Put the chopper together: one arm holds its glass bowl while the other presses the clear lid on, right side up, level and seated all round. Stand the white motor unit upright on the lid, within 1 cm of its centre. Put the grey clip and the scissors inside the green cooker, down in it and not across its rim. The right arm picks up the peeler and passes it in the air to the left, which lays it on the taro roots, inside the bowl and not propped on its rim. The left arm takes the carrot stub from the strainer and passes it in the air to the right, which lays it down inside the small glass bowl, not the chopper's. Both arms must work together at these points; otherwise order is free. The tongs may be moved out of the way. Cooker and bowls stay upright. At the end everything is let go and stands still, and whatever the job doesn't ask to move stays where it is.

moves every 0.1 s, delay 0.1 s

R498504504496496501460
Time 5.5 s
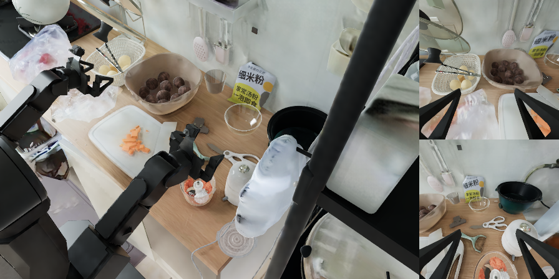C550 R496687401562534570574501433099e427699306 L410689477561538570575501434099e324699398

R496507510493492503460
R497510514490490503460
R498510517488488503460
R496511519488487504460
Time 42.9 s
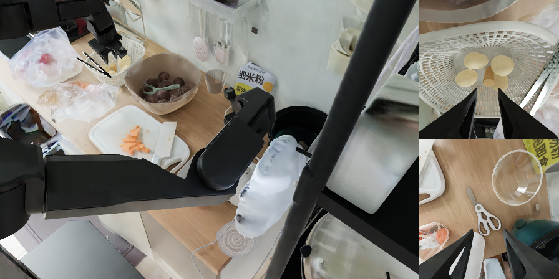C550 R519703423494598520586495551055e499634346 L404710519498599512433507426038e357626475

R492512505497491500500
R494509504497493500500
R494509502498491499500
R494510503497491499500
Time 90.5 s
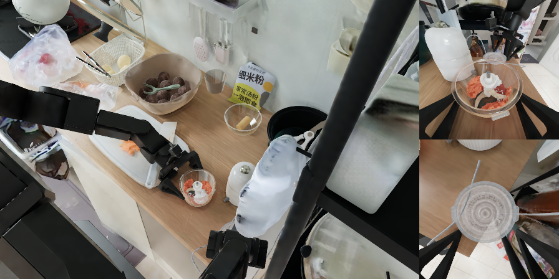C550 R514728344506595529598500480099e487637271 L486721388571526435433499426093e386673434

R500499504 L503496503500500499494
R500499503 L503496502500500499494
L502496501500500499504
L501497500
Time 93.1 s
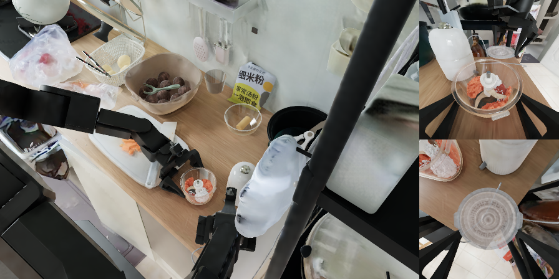C550 R506716351502595531599501489097e488633270 L487720389571527435433499426093e386673435

R479475522505489499500
R482479518504491499500
R489484512503494499500
R490489512503495499500
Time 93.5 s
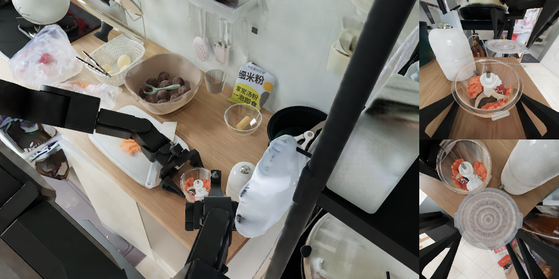C550 R499709358498594535600501501097e489632271 L487720389571527435433499426093e386673435

R489493512503494499500
R487493514503494499500
R488494513503495500500
R489494511503495500500
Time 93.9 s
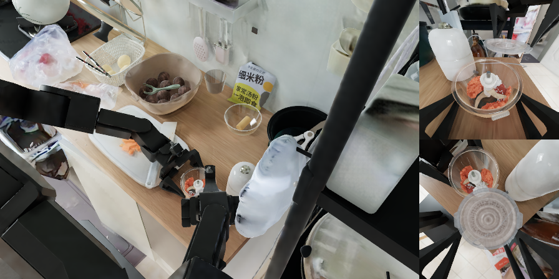C550 R497708361497593537600500506097e489633272 L487720389571527435433499426093e387673435

R491495510502495500500
R490494510502496500500
R490494510502496499500
R491495507502496499500
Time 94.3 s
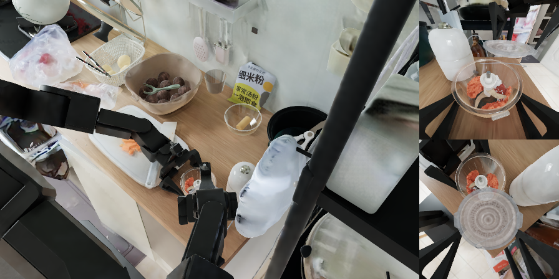C550 R495708363496593537599500511097e489635273 L487720389571527435433499426093e387673435

R493494506502497500500
R496494505
R496494505e498504499
R496494505
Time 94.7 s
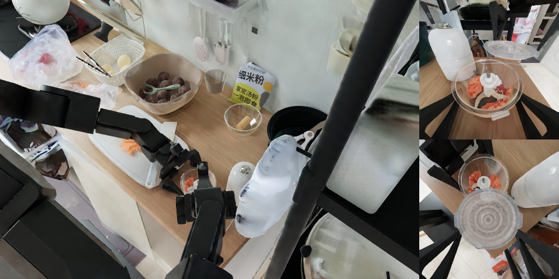C550 R493708364495593537599500512097e489635273 L487720389571527435433499426093e387673435

R497494505
R496499500
R498500498
R499500498
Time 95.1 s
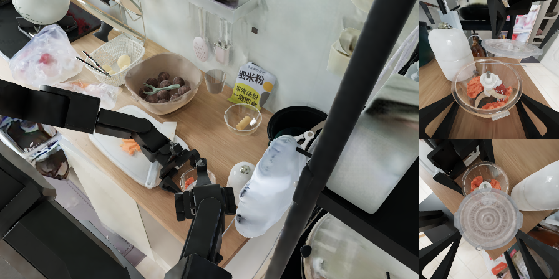C550 R493706365495592539599500513097e489636273 L487720389571526435433499426093e387673435

hold
hold
hold
hold
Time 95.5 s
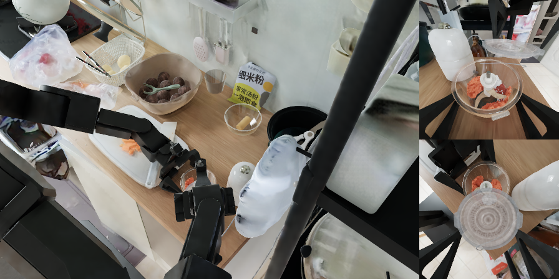C550 R493706365495592539599500513097e489637274 L487720389571526435433499426093e387673435

hold
R497501513501500500500
R495502527502500500500
R491502540505500501500
R495499539505500501500
R500502526
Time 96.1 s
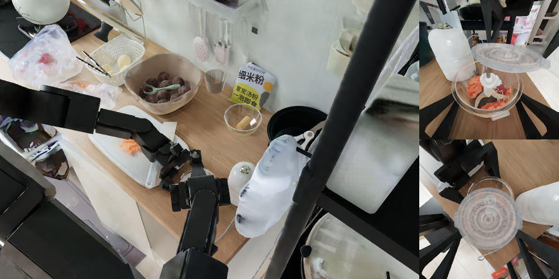C550 R489707374494591541599500515097e488644278 L487720389571526435433499426093e387673435

R503504521502502500500
R502506518
R501506514
R502507510
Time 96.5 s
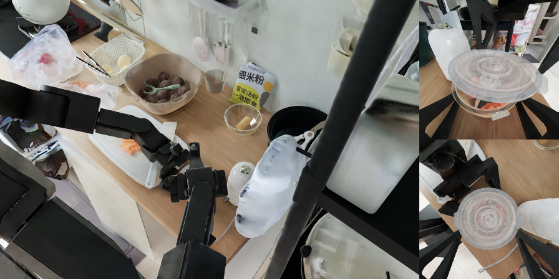C550 R488708381494590543599500514097e489649283 L487720389571526435433499426093e387673435

R505507506
R504509504
R504507501
R503506498499500500500
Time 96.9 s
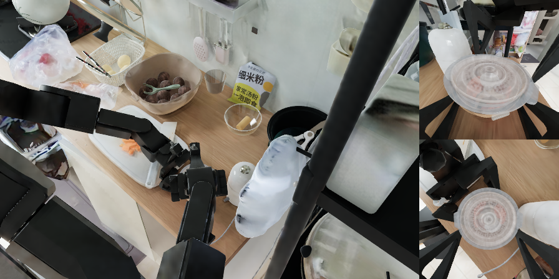C550 R488710382494590543599500513097e488651285 L487720389571526435433499426093e387673435

R503506497495500499500
R504506497492501499500
R502506499491500499500
R501506502490500499500 L500500504
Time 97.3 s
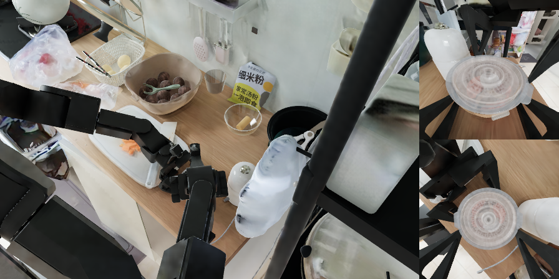C550 R489711381496593537599499514097e489651286 L487720388571527434432499427093e387673434

R501505502494501500500 L500501504
R501504502 L500501504
R500504501 L499501504
R500504501 L499501503
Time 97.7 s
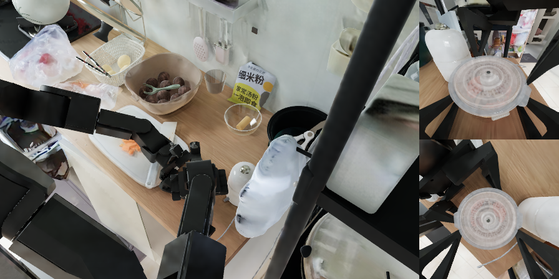C550 R489712381497595531599499513097e490652288 L487720388571527435432500426093e387673434

R500504501 L499501503
R500504501 L499501503
R500503501 L499501503
R500503501
R500503500
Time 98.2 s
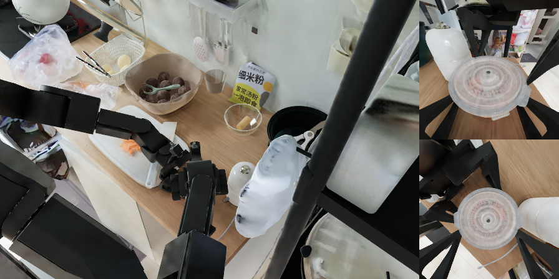C550 R489712381496595532599499513097e490652289 L487720388571527435432500426093e387673435

R500502499
R501501499
R501501499
R501501499499500500514
hold
R501501499
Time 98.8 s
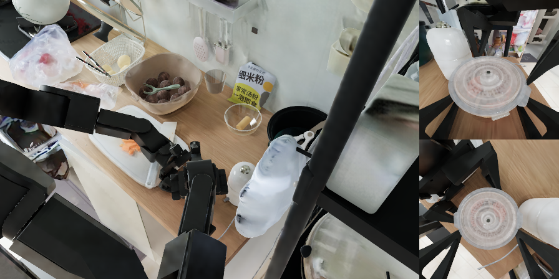C550 R489713381496595531599500513098e490652289 L487720389571526435433499426093e386673435

R500496502 L499502499
R500495503 L499502499
R499496502 L499502499
R500488501503500500500 L499502499
R500480500504499500500 L499502499
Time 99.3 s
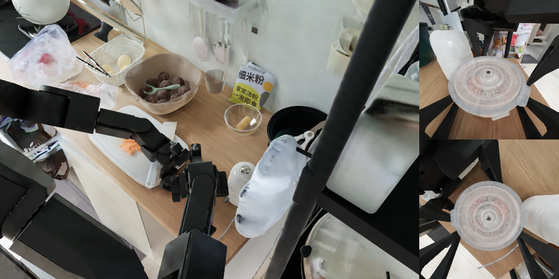C550 R489714381495595530599501513099e490652289 L487720389572526435433499426093e386673435

R500480503507499500500 L499502499
R500485506510499500500
R500490507511500500460
R498495504510500501460
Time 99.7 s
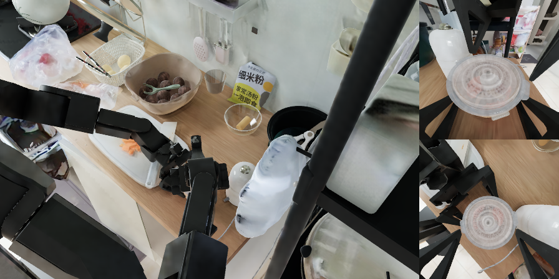C550 R489707385494591542599500513092e490651287 L487720389571526435433499426093e386673435

R499499501510500501470
R502501501510500500491
R503510497505500500500
R504515494
